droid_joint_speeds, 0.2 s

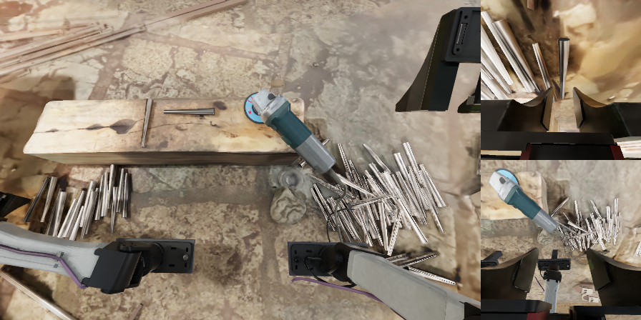R joints -12 85 110 -87 -4 -10, 273 -279 457, 47 -2 -88, -2 -100 1, 87. L joints 76 162 139 -68 -9 -94, 136 731 63, -16 2 -99, 18 98 -1, 36. Camera 113 4 703, 27 1 -96, 2 -100 0

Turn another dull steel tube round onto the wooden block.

[0.00, 0.00, 0.00, 0.00, 0.00, 0.00, 0.00, 0.00, 0.01, 0.03, -0.01, 0.00, 0.00, 0.58]
